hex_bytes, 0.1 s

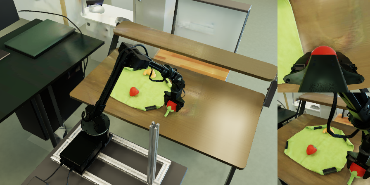R 148 832 778, 0 100 0, 77 0 -64, 50. Camera 858, 0 70 72, 100 0 0

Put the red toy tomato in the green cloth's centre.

8197EB77C7FC8117BAD76
